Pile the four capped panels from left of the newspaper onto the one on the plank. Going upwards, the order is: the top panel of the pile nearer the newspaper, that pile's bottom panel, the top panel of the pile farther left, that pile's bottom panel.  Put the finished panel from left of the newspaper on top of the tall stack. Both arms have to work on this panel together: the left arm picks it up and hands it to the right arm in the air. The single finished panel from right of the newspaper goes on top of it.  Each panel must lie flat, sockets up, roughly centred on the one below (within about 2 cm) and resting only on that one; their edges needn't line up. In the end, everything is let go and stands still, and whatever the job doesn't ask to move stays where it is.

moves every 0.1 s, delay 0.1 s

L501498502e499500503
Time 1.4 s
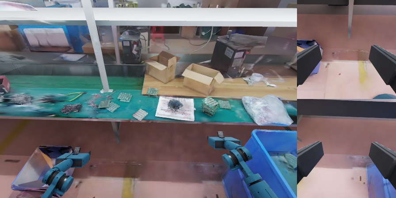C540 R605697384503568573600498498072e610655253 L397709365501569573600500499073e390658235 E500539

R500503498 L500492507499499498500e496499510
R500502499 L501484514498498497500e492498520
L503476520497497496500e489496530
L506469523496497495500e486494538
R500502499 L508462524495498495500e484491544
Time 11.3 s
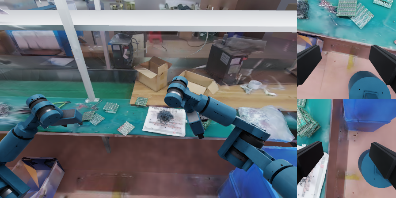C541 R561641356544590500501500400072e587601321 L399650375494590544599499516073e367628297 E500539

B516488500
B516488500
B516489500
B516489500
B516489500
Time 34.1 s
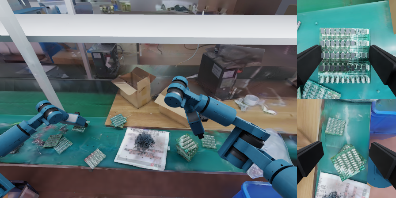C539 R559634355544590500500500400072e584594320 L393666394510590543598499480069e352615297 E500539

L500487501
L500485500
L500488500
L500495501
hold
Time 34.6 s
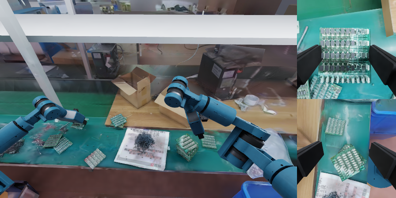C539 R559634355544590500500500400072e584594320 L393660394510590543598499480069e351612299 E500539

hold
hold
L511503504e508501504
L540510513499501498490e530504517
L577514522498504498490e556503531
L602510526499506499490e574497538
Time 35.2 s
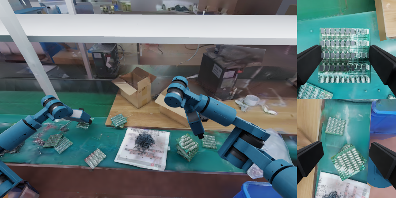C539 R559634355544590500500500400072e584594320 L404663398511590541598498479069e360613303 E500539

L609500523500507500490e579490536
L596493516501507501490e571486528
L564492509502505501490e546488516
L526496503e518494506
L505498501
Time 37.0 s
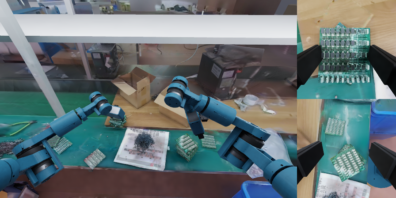C539 R559634355544590500500500400072e584594320 L448665407514590541595499470069e392609316 E500539

hold
hold
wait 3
L501497500
L501494500
L499492501
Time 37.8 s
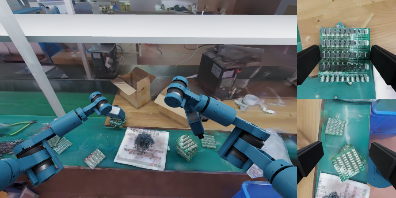C539 R559634355544590500500500400072e584594320 L448665406514590541595499470074e392609317 E500539

L497491502
L498488501
L499486500
L500486501
L500486501
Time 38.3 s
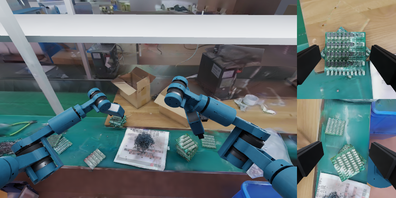C539 R559634355544590500500500400072e584594320 L448659406514590541595499469074e391607318 E500539

L500486500
L500486500
L500486501
L500486501
L500486500
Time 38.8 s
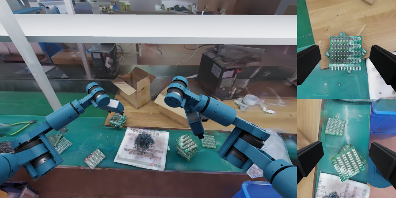C539 R559634355544590500500500400072e584594320 L448652407514590541595499469074e391604319 E500539

L500492500
L500498501
hold
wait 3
L488506497499499500500e492506496
L455524490498495498500e470521482
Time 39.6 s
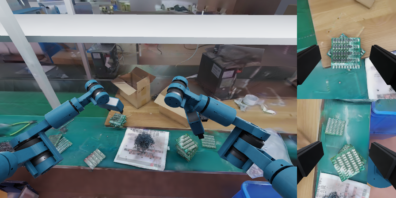C539 R559634355544590500500500400072e584594320 L447650407514590541595499470074e388605318 E500539

L412543479497491498500e443538462
L376551465497488500500e425543443
L357543453499487503500e416536428
L355527445501488507500e417522422
L371509444503491509500e428506426
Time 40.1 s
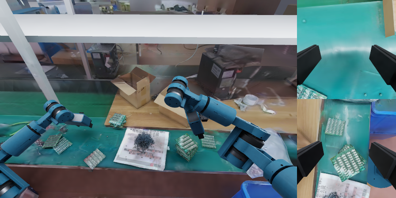C539 R559634355544590500500500400072e584594320 L391669391506591541599499487074e358619296 E500539

L401495453503495510500e445496440
L441493471501497507500e468493465
L478497489500499503500e488496487
L496499497
hold
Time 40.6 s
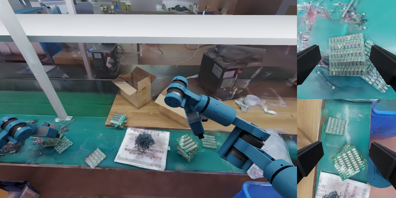C539 R559634355544590500500500400072e584594320 L356668375493589544599510495074e337620274 E500539

hold
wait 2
L499503501498497497500
L499506501495495494500
L499506502494495493500
L498506502494494493500
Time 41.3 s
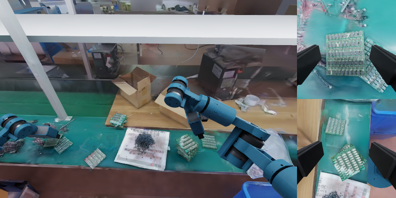C539 R559634355544590500500500400072e584594320 L356670375496592539600505499074e337619275 E500539

L499507501497496496500
L501509500
L501510499
L501508499
L501505499
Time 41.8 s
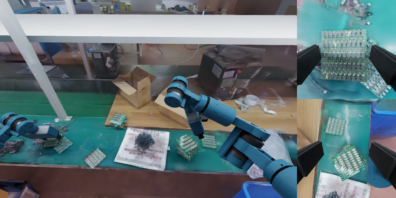C539 R559634355544590500500500400072e584594320 L356674375499593536600500503074e339619277 E500539

L501503499
L498501499
L495500499
L495500500
L495500500500500499500
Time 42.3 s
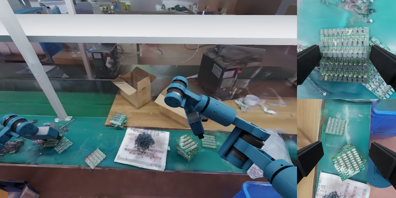C539 R559634355544590500500500400072e584594320 L355675375499593535600500503074e338620276 E500539

L496501500500500498500
L496501500500500497500
L497502499500500496500
L498503499500499495500
L499503499500499495500
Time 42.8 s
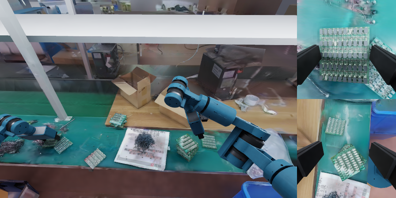C539 R559634355544590500500500400072e584594320 L353675375505593536600494503074e337619275 E500539

L499503500500500495500
L499502500
hold
L499501500500500500472
L499501500500500500472
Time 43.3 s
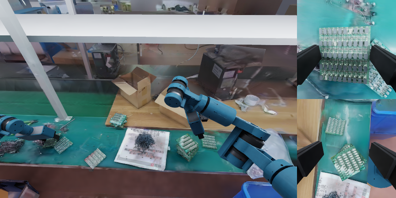C539 R559634355544590500500500400072e584594320 L353675375510593536599488503070e336618275 E500539

L499502498499499500479
L500500500500500500491 B500500500
L500500500500500500495
L499502498
hold
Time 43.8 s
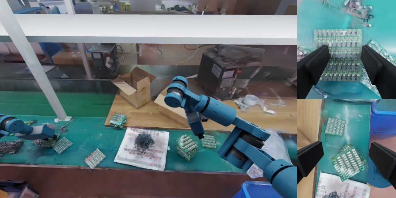C539 R559634355544590500500500400072e584594320 L353674375510593537599488504048e336618275 E500539

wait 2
L501494500
L501488500
L501490500
L500490500
L500487500
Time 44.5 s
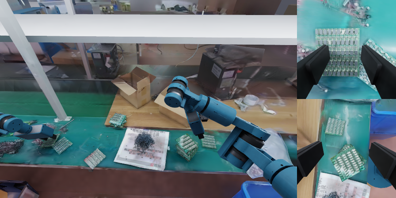C539 R559634355544590500500500400072e584594320 L354672374510593536599488504047e335617275 E500539

L500490501
L498497501501500501526
L497500500501500502526
L497500500501500502515
L498500500
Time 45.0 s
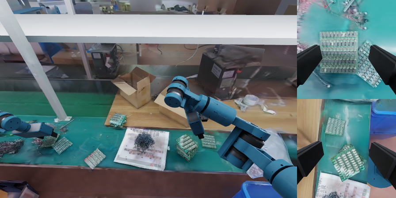C539 R559634355544590500500500400072e584594320 L353669375508593537599490504072e335617275 E500539

L498500500501500502500
L497500500
L498501500501500502500
L498500500
L498500500501500502500
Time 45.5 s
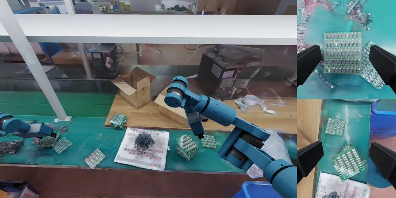C539 R559634355544590500500500400072e584594320 L352669375505592538600493504072e335617274 E500539

L497500500
L498501499501500502500
hold
hold
hold
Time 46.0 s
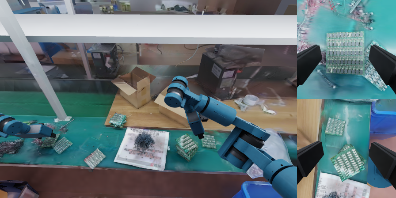C539 R559634355544590500500500400072e584594320 L351669375502592540600496504072e334618273 E500539

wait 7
L500501501
L501502501
L500502500
L500503500
L500503501
L500503501
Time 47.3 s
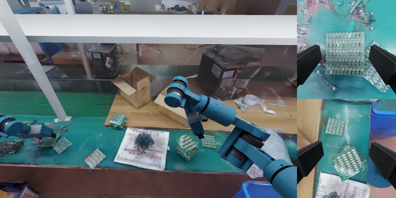C539 R559634355544590500500500400072e584594320 L351670375502592540600496504072e335618273 E500539

L501502501
L501502500
L500503501
L500503501
L500502500
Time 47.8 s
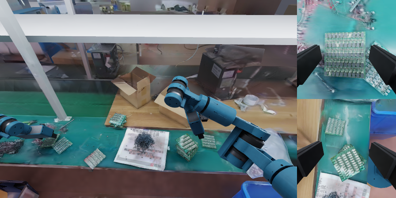C539 R559634355544590500500500400072e584594320 L351671375502592540600496504072e335618273 E500539

L501502500
L501503500
L500502500
hold
hold
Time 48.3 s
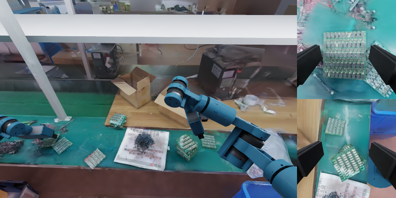C539 R559634355544590500500500400072e584594320 L351672375502592540600496504072e335619273 E500539

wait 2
L499499500501500501500
L498498500
L500501499
L501504500
L501506500
L501506499
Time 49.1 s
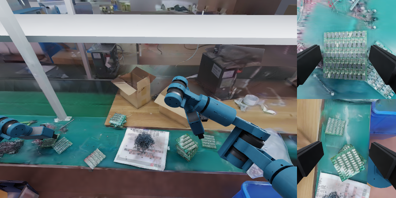C539 R559634355544590500500500400072e584594320 L351673375502591541600497504072e336619272 E500539

L501504499
L501503500
L497501500
L494499500
L494499500
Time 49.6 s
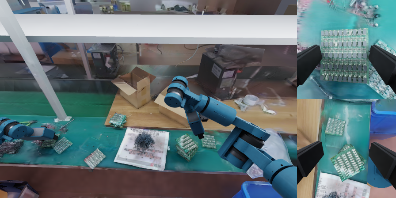C539 R559634355544590500500500400072e584594320 L351675375502591540600497503072e336620272 E500539

L495500500500500499500
L496501500500500498500
L496501500500500497500
L498502499501500496500
L498502499501500496500
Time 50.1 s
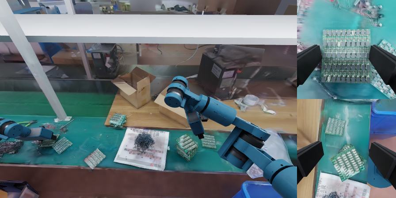C539 R559634355544590500500500400072e584594320 L349675375505591540600493503072e335619271 E500539

L499503499500500495500
L499502500500499495500
L498501500
hold
L500500501500500500473
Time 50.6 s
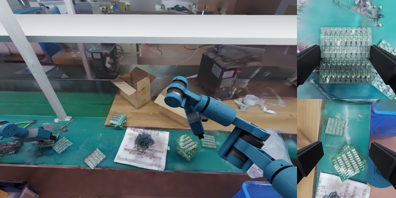C539 R559634355544590500500500400072e584594320 L349676375512591541599486504072e334619270 E500539

L500499501500500500473
L500499500500500500477
L500499500500500500477
L500497501500500500477
L501495501
L500494500
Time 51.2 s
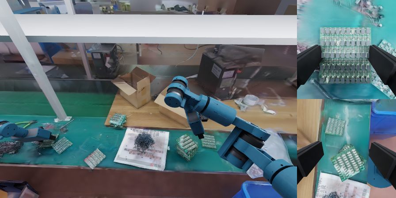C539 R559634355544590500500500400072e584594320 L348676375512591540599486504070e334618270 E500539

L499492501
L500489501
L500486500
L500485500
L500488500
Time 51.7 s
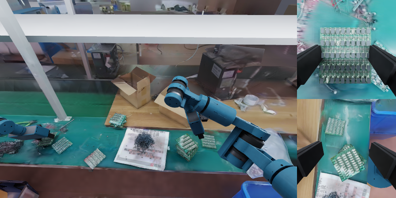C539 R559634355544590500500500400072e584594320 L348671375512591540599486504070e332617271 E500539

L500488501
L500486500
L500485500
L500488500
L500488501
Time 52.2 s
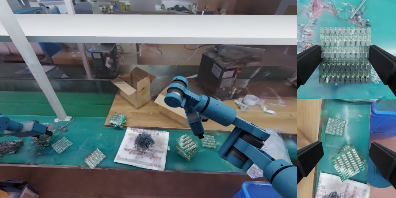C539 R559634355544590500500500400072e584594320 L348664375512591540599486504070e331614272 E500539

L501486501
L501485500
L500488500
L500488500
L500486500
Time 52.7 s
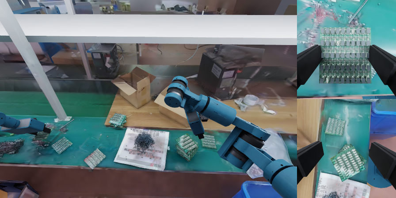C539 R559634355544590500500500400072e584594320 L348658375512591540599486504070e329612273 E500539

L500485501
L500487501
L500493500
hold
hold
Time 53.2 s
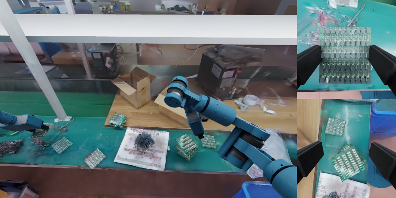C539 R559634355544590500500500400072e584594320 L348652375512591541599486504070e329610275 E500539

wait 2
L506500502
L512500504500499501490
L514500504
L514499505
L514500505
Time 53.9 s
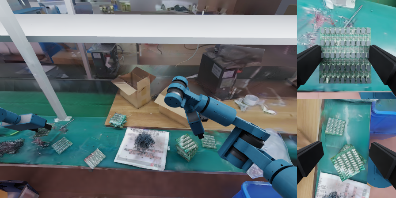C539 R559634355544590500500500400072e584594320 L352652376510591541599486505070e330610277 E500539

L514500504500499500490
L512499503
L512499504501499501490
L513499505
L514500504
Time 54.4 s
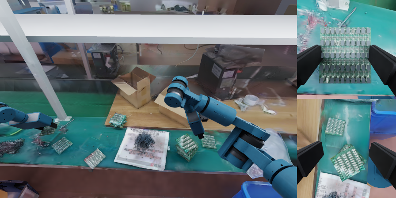C539 R559634355544590500500500400072e584594320 L359652378509591541599487507069e334612280 E500539

L514499505500499500490
L514499505
L514499504500499501490
L510499503
L511499503
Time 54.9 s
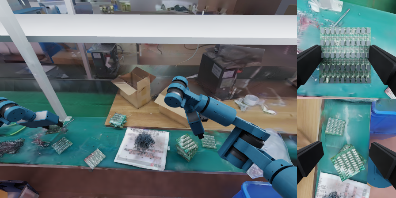C539 R559634355544590500500500400072e584594320 L366652380507591541599488509069e338614284 E500539

L512499504
L514499505500499500490
L514499505
L514499505500499501490
L513499504
